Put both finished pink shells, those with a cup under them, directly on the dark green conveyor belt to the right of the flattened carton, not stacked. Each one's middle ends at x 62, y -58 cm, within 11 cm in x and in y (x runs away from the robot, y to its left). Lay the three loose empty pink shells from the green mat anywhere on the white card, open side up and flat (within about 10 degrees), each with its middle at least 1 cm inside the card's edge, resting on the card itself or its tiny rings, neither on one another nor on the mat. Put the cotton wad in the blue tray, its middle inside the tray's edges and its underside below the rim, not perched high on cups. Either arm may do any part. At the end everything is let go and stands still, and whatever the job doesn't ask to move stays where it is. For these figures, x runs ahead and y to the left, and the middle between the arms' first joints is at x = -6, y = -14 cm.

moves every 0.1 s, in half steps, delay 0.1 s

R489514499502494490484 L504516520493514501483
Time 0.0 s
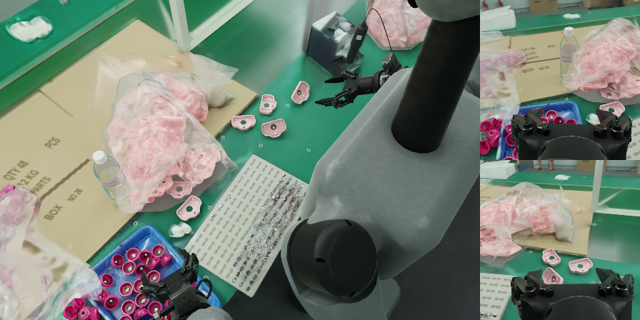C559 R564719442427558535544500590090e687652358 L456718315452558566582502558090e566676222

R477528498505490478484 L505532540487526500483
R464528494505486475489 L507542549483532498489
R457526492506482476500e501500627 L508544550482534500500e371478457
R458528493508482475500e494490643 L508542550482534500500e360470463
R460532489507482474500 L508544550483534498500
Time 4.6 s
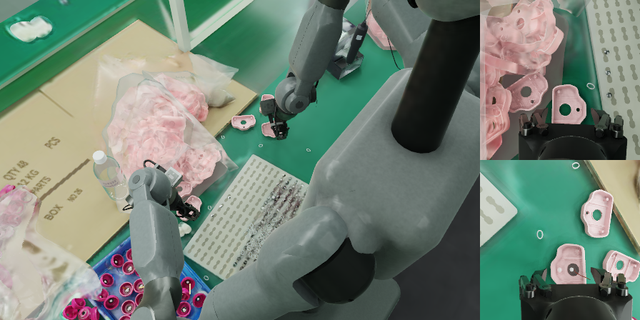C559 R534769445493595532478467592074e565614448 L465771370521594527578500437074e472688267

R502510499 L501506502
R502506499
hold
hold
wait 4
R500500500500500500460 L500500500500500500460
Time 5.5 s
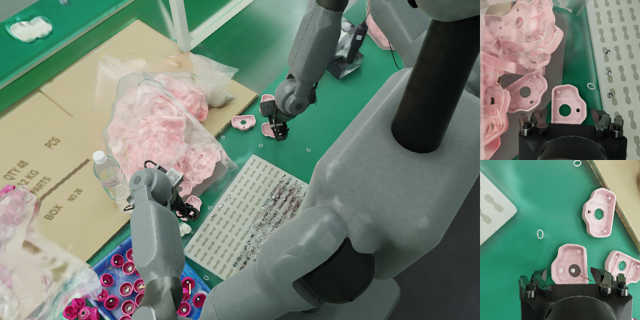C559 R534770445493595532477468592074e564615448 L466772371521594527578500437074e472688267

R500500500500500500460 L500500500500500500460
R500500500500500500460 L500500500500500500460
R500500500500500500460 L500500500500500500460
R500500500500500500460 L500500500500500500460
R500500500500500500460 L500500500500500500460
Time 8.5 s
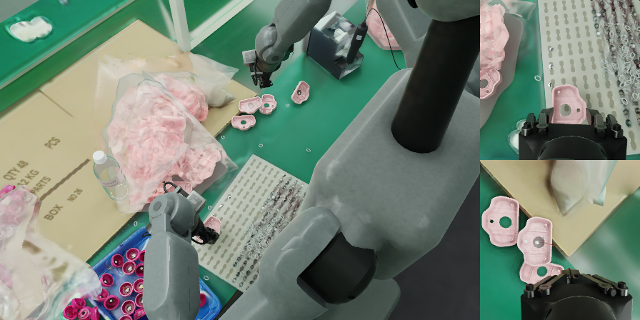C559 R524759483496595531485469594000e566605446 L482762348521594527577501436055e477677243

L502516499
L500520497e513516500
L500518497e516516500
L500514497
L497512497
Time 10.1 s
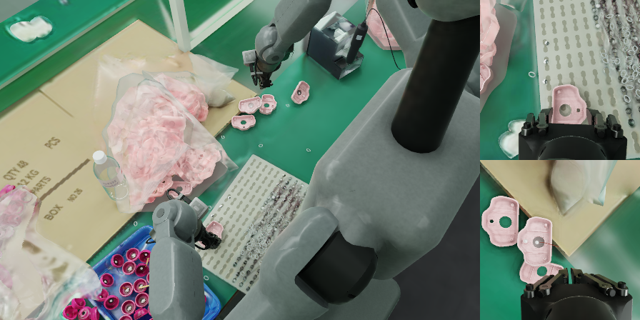C559 R524759483496595531485469594028e566605446 L483768348522594527576501436068e480680243

R500500500500500500540 L500500500500500500505
R500500500500500500533
R500500500500500500520
R500500500500500500507
hold
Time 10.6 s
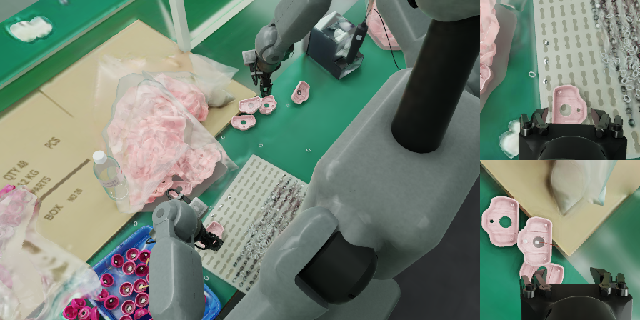C559 R524759483496595531485469594073e566604446 L483768348522594527576501436073e479680243

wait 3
R500492497497502503500 L492476494498502501500
R498484494493502504500 L484450487498506501500
R494480489489504506500 L472448495499520506500
R490482485488504507500 L470460501499534508500
R488486479488504507500e507482496 L465474505498536507500
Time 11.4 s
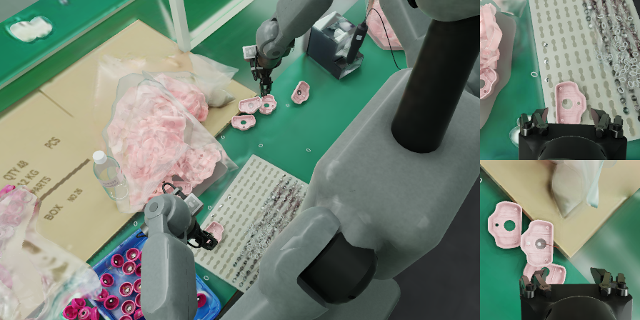C559 R523756480494597525488475596073e569602446 L479760346523595522566502425073e476677244

R486488477488504507500e503484495 L460482508496536508500
R489490478489504506500 L458490512496536508500
R488490479489504506500 L460496515498536507500
R487492475488504507500 L459502513496534508500e466486541
R484492474486504509500 L459504513496536508500e463480543
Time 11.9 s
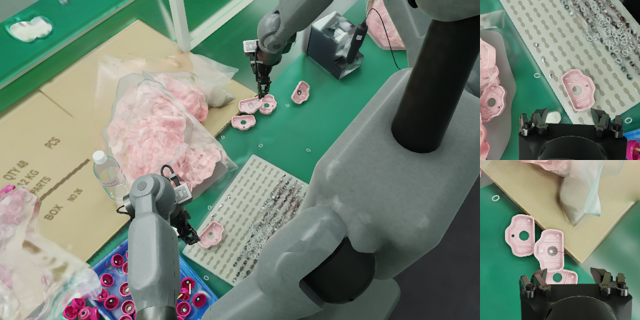C559 R520754475489598515492484598073e571599446 L470757349522597512537503407073e469676253

R486494477488504507500 L462504513495534507500
R487494482491504505500 L466504510497526505500
R487494485491504505500 L474504509498520504500
R491496492495502504500 L484502503497512503500e477474516
R493496495497502503500 L488502505498510501500e474468516
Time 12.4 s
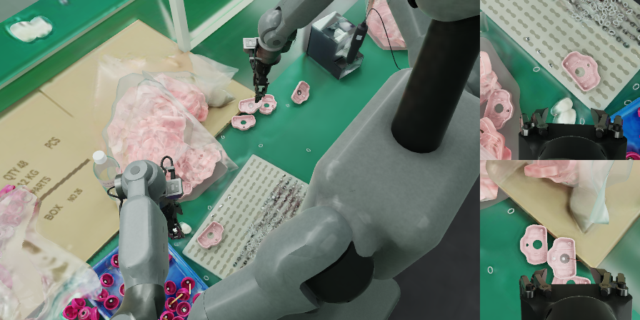C559 R518753470486599508495491599073e574599447 L463758351520598505515502401073e464674261

R494496492495502504500 L483502501498512504500
R492496491 L487502503498510504500
R494498492497502503500e497496497 L491502505498510501500
R492498491495500504500 L490502503498510501500e482474515
R496498493 L487502503500510503500e479468515
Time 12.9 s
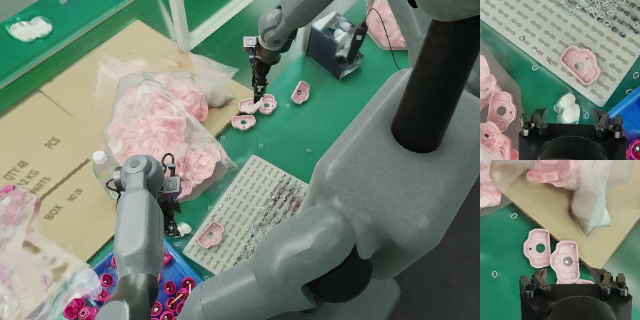C559 R517753469484599505497494600073e574599447 L461758353518598502505501400073e461670264

R499496496498502501500 L487500500500508503500
R497498497 L493502498
hold
hold
hold
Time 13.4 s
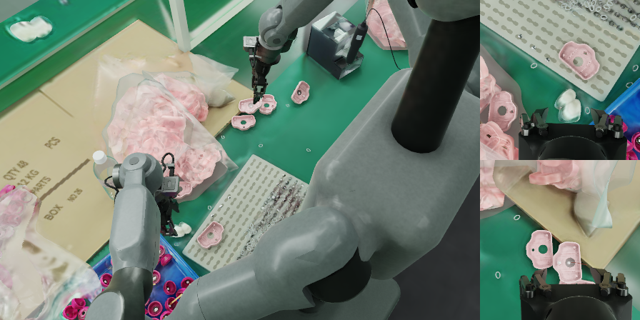C559 R516752468483598504497495600073e574599447 L459759353517599501501501400073e458667266

R496520498 L501516502499504511500
R492540499498500501500 L505532503499508521500
R493548498 L519540505500510513500
R493544495 L516536500501506507500
R493536495 L504528499499502506500e495494509
R495530497 L507524499498502504500e492490512
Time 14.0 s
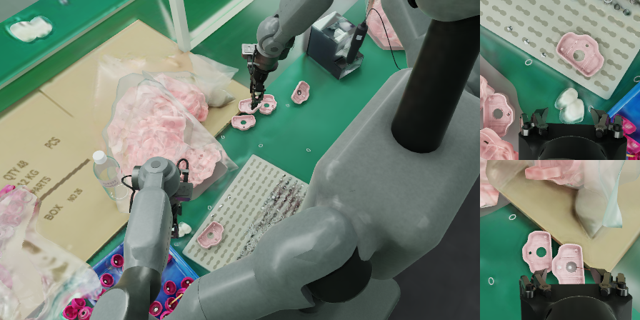C559 R515762468483598504497496600073e571606448 L460767353505600501496501400073e459669267

R493522498 L503518500499502506500
R493518498 L502514499
R494514499e501518504 L503512500500502503500
R496514498e502516506 L503510500
R497514500 L504512499
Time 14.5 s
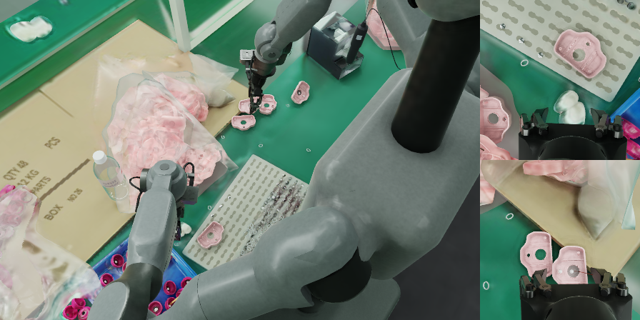C559 R513766468483598504497496600073e569610449 L460770353501600500494500400073e458668269

R499514498 L502512499500500503500e494492508
R497512500 L501512502e494490508
R497506500 L501504502
R496502498
R497500497
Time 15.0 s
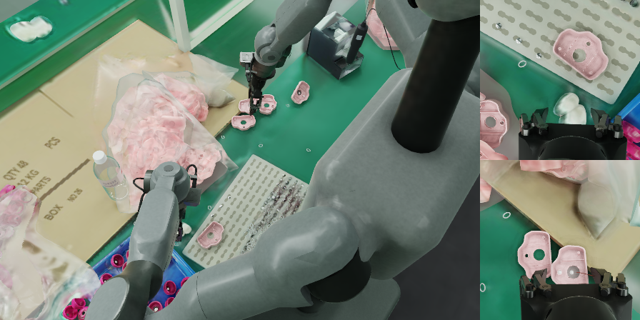C559 R513768468483598504497496600073e569613449 L460772353500600500494500400073e457668270

R497500497
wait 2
R499500498497498500460 L502500499500500500460
R499500498497500500460 L502500499500500500460
R500500503500500500460 L500500500500500500460
R500502500500500500460 L500500500500500500460
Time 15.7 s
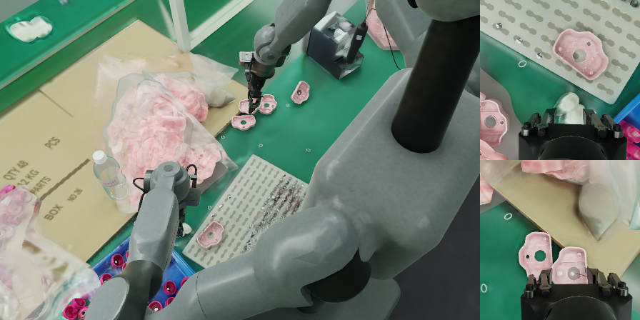C559 R513768468483598503497497600055e569613449 L460772353500600500494500400042e457668270

R502502499500500500460 L500500500500500500460
R502500499500500500460 L500500500500500500460
L500500500500500500460
R503474500 L500486500
R505448503500498500490 L500472500
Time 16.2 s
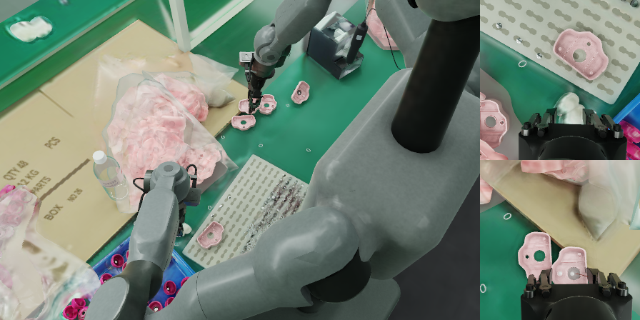C559 R513767468483598503497496600055e569612449 L460772353500600500494500400042e457667270

R516440526507496502490 L499462498
R530448540513496503490 L500460497
R545470548513496503490 L500460490503498500490
R549486553513496503490e549488512 L500462487503496500490
R551496559513498503490e548498514 L499468477e495470478
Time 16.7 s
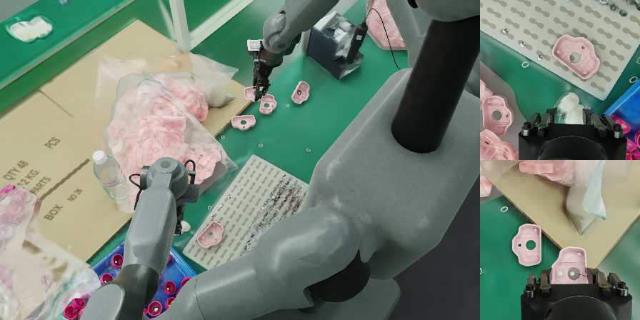C559 R521757477481597512491487599055e577603449 L460763351500600501496501400042e457663265

R547498557513498503490 L501470476500496500490e495468475
R544498562513496503490 L499478467
R538500565513496503490 L502482465500496500490
R533500571514496501490 L502488462
R526498572514496501490 L502490465500496500490
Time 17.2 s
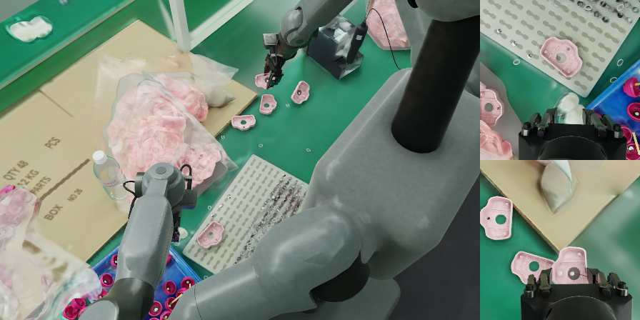C559 R529757490478595521488476596055e584604452 L460757343500600501499501400042e457657259

R519500573514496501490e526520512 L503494463
R513502575514496501490e524526514 L503496463500496500490
R502502574513498503490 L502498462500496500490
R493502573513496503490 L501500460500496500490
R485500572513494503490 L502504459500496500490
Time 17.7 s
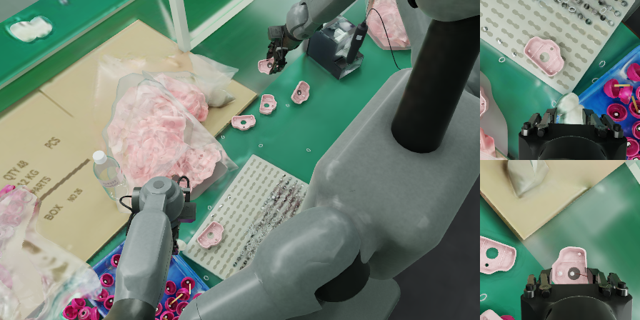C559 R531757508475592531484464592055e586608454 L460756334500600501503501400041e460653250

R481500568514494501490 L502506459500496500490
R474502566514496501490 L502512462
R470504564514494501490e487538506 L502516465500496500490
R481502539508496501490e497526505 L503512479
R487514529505500503490 L501516486
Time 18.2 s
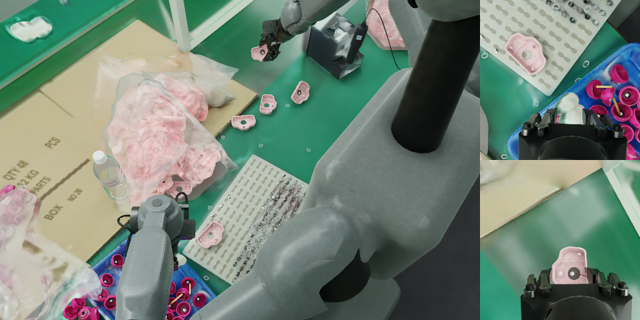C559 R525757525472587541480453586055e582616455 L460759324500600501508501400041e463650243

R488524533507498502490 L500522490
R488528533507498499490 L498524486
R491516518 L498514491
R494516505 L499512496
R497518503501498502490 L499514498
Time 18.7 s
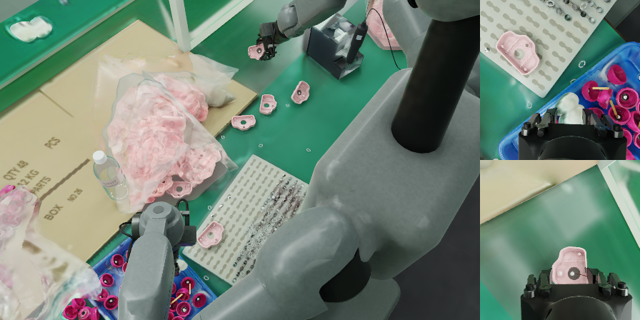C559 R523762531471585544479449584055e579623455 L460763323500600501507501400041e464651242

R498522501 L499514498
R500518503 L499512498
R498514504 L499510498
R497510503 L500508500
R498512501503500500490 L498508501
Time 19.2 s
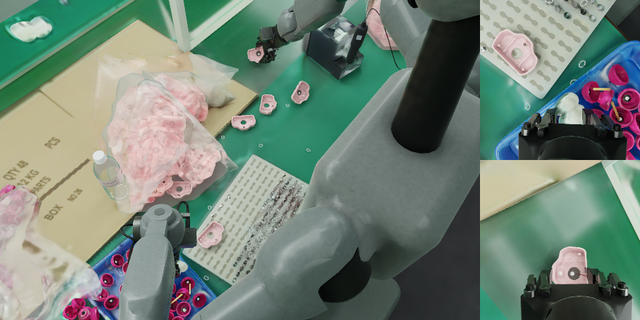C559 R523766531470585544479449583055e578627455 L460765323500600501507501400041e464651243

R498512501 L500508500
R499512498 L499508498
R498506501 L499506498
hold
hold
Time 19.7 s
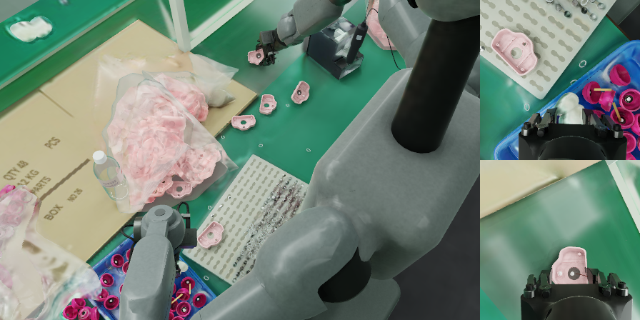C559 R523769531470584545479448583055e578629455 L460766323500600501507501400041e463652243

R497498503
R497498503
hold
hold
L503500500499498498468
L510502502500500497476
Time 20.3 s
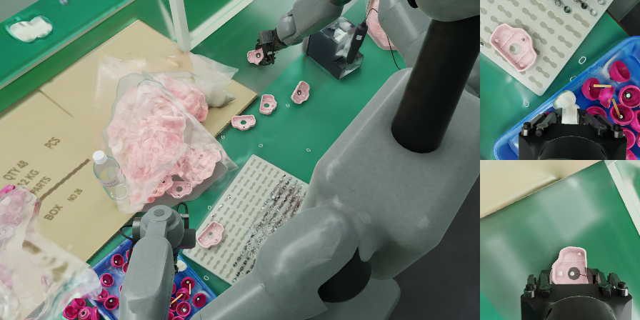C559 R522768531470584545479448583055e578629455 L458766322499600501508501400024e463652243

L510502502500500497476
L510502502500500497476
L510502502
R500500500500500500520 L510502502500502497535
R500500500500500500520 L510502502502502499535
R500500500500500500517 L510500502502500499529
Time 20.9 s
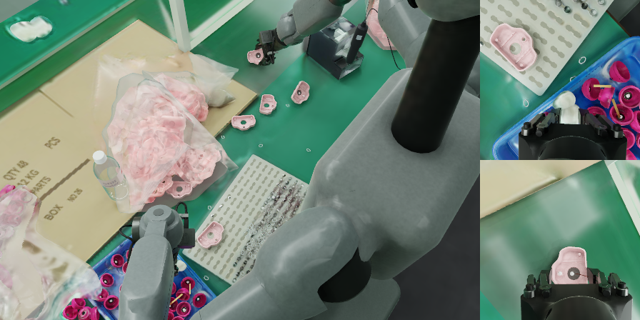C559 R522768531470584545479448583063e578629455 L459766322499600501508501400038e463652243

R500500500500500500505 L506500501499500498511
hold
hold
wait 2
R508478488499498498500 L499484498
R516456476497494497500 L499470498
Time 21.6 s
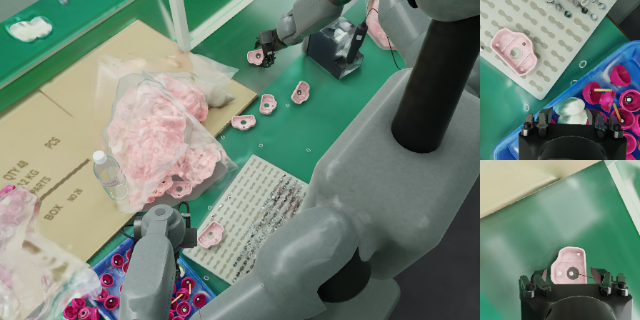C559 R522768530470584545478448583074e578627455 L460766322500600500508500400058e463652243

R528442474495488491500 L500462503
R534440475491482486500 L503460503
R541446474490476485500 L503460503
R545452476489474483500 L503460503
R559472477489474481500 L503460503
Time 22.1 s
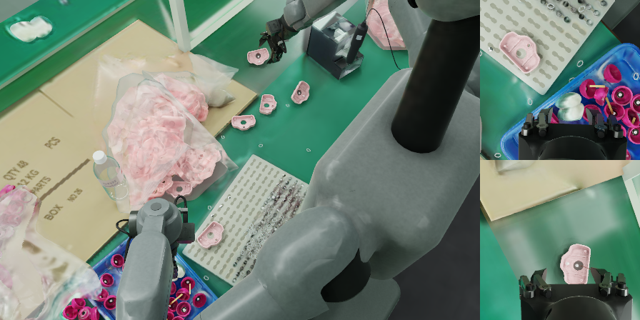C559 R531756521473591531456460581074e584613454 L460756322500600500508500400058e464648240

R563484479490474482500e545478504 L503460503
R565494472489474481500e550488508 L503460503
R561496467487476485500 L501460502
R553494464487474485500 L500464503
R558496460487474482500 L501468504
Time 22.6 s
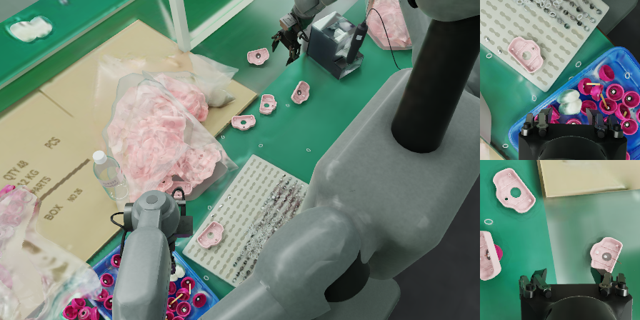C559 R544754513482597516433476571074e590607454 L460747322500600500508500400058e465645238

R550496453489472481500e527490501 L503482503
R543496449489472481500e531492503 L501494502
R531496443490478488500
R530498442491482489500
R519498463495490494500
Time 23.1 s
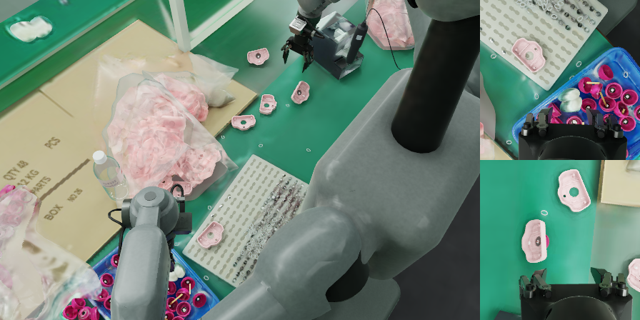C559 R555754500496600504416494554074e594604454 L460744323500600501508501400058e465644238

R513498469e535496502
R513498463499498498500e549496503
R510500453
R505498475
R506502482
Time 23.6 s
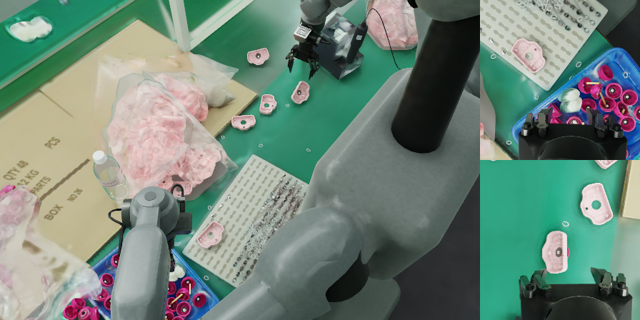C559 R559753491498600501414498551074e600602454 L460744323500600501508501400058e465644238

R511508485e529508504
R512510483e532510504
R507508484
R505504488
R505504491
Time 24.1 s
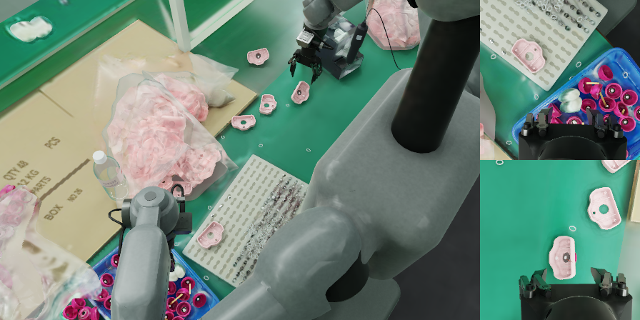C559 R561755487498600501414498551074e604603454 L460744323500600501508501400058e465644238

R506504492
R508506491e524508501 Le497488500
R506504492e525510502 Le496488501
R502502490
R502502496
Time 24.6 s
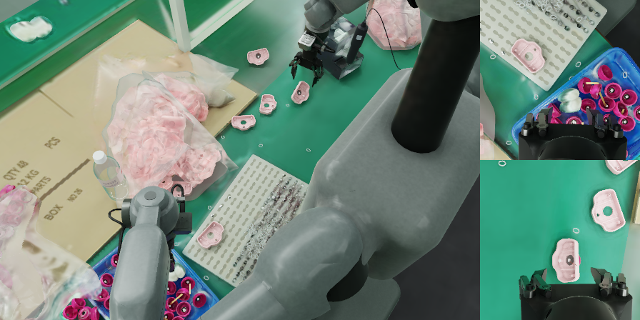C559 R562756485498600502414498551074e607604454 L460744322500600500508500400058e465643238

hold
hold
hold
hold
hold
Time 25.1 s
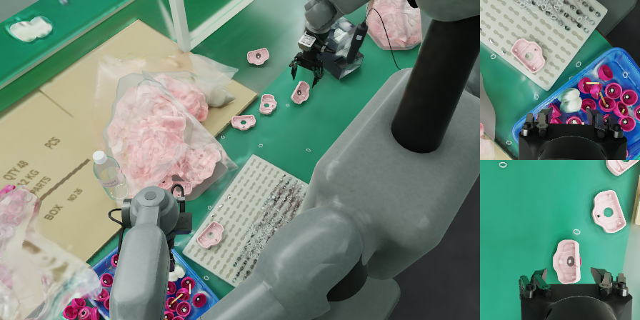C559 R562756485498600501414498551074e607605454 L460744323500600500508500400058e465643238

R503520500
R502540499
R503548497502502499500
R500542497
R497534497
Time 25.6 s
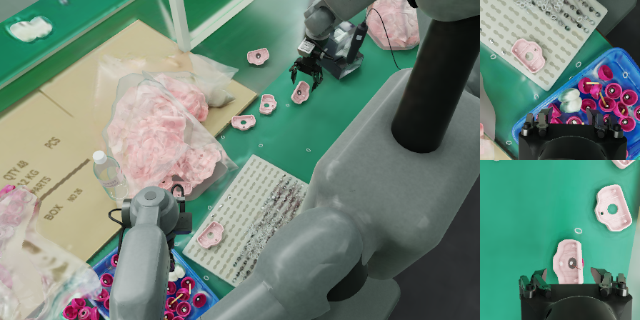C559 R562763485498600502415497552074e605609456 L460744323500600500508500400058e465643238

R499528498
R499522498
R499518498
R497516500
R497514500
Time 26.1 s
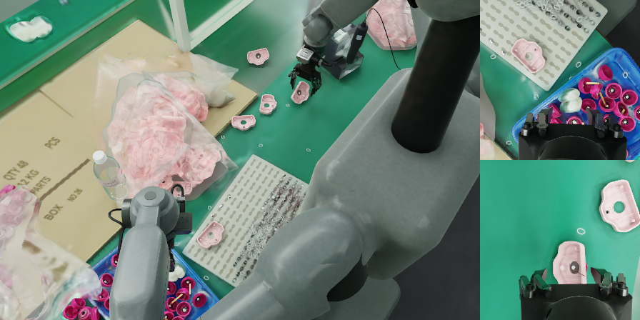C559 R562769485498600502415497552074e602613457 L460744323500600500508500400058e465643238

R497514500
R496514498
R496510498
R496504498
R497500500
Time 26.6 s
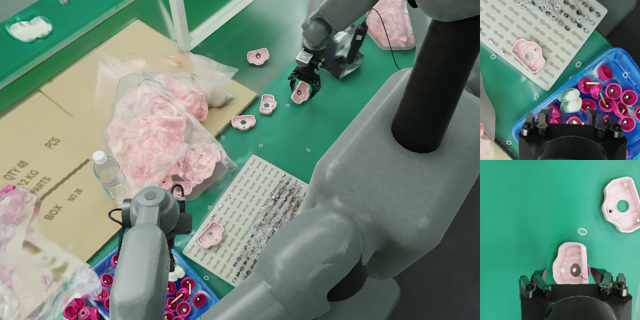C559 R562772485499600502415498552074e600615457 L460744323500600500508500400058e465643238

hold
hold
R497500500500500500460
R499500498500500500460
R500500500500500500460
R500500500500500500460
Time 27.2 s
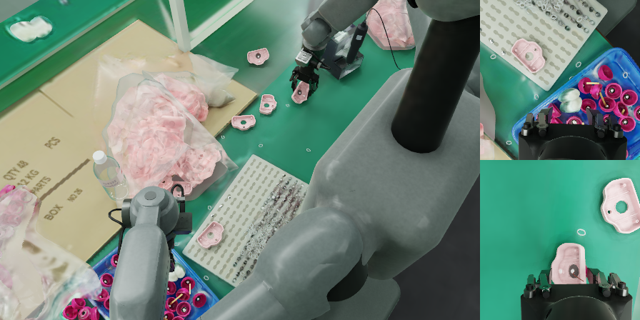C559 R562772485498600502415497552056e600615457 L460744323500600500508500400058e465643238

R500500500500500500460
R500500500500500500460
R497474503498504501490
R494450505498506501490
R474444519501518502490
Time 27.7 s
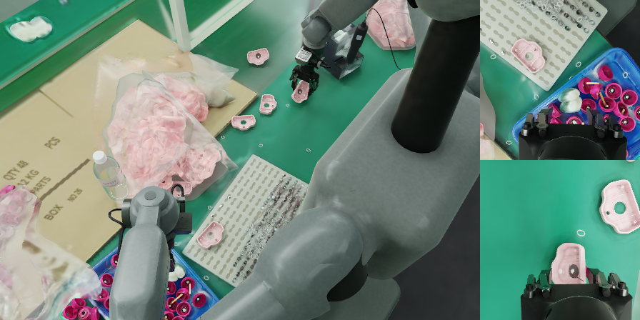C559 R561769485498600502415498553056e601614457 L460744323500600500508500400058e465643238

R459454526501528502490
R444468533501532502490
R438480538501532502490
R438492535500532500490
R440498534500534500490
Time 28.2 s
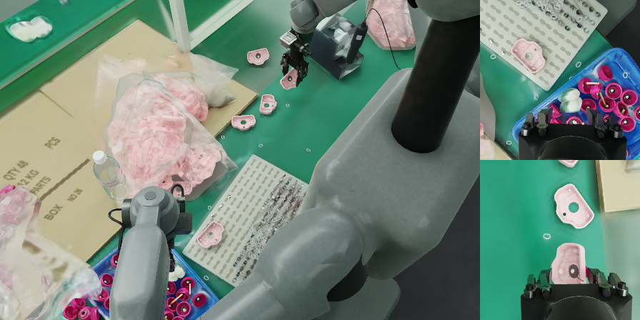C559 R550760492498600502433497574056e598612456 L460744323500600500508500400058e465643238

R438500535500534500490
R438502535500534500490
R438502535500534500490
R438502535500534500490
R438504535500532500490
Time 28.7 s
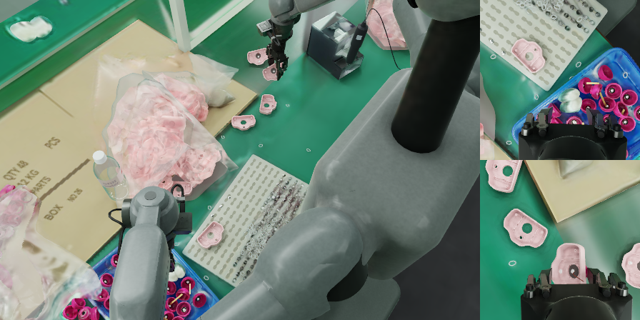C559 R534760502499600502464498593056e586620456 L460744323500600500508500400058e465643238

R439508533500532500490
R461506519502520499490
R469516516502516499490
R469522516500518500490
R469524516500518500490
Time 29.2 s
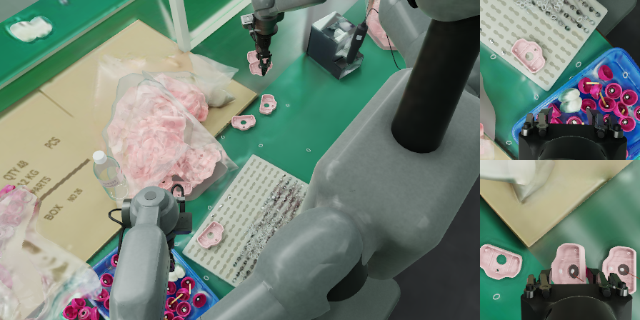C559 R525762507500600503483497598056e577628454 L460744323500600500508500400058e465643238

R482516507500510500490
R491518502
R496522501500502500490
R496522498497504500490e478518489
R497518497e478514489
